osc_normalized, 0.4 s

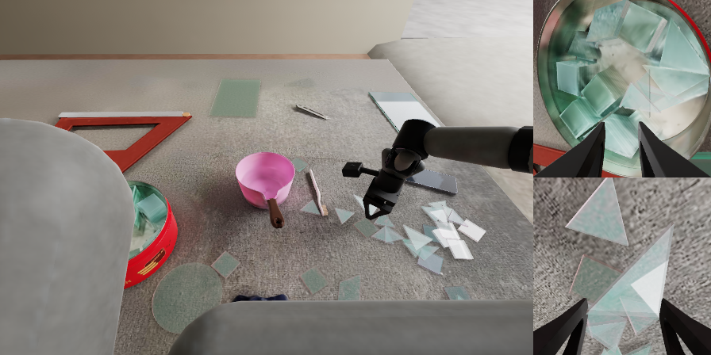R 484 -225 49, -4 10 -99, 83 -54 -9, 56. L 368 462 161, 26 -41 -87, -72 52 -46, 26. Base. Camera 62 59 603, 70 -1 -72, -1 -100 0

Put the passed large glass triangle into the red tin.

[-0.051, 0.184, 0.338, 0.234, -0.111, 0.137, -0.13, 0.047, -0.393, 0.197, -0.026, -0.038, -0.216, 0.40, 0.000, 0.000, 0.000]
